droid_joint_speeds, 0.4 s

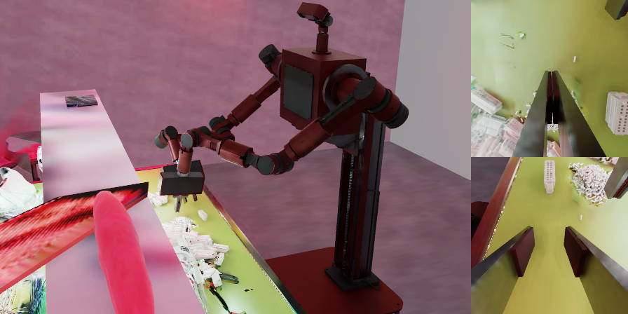R joints 138 -80 -113 -60 64 95 -76, 481 -119 30, -8 64 -77, 99 13 -1, 35. L joints -128 -118 140 -52 -13 83 33, 554 -40 38, 13 -18 -97, -99 -3 -13, 1. Camera 952 1673 878, -33 -88 -34, -94 35 0

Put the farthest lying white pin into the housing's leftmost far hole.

[0.00, 0.00, 0.00, 0.00, 0.00, 0.00, 0.00, 0.60, 0.12, 0.23, 0.23, -0.53, -0.03, 0.03, 0.50, 1.00]
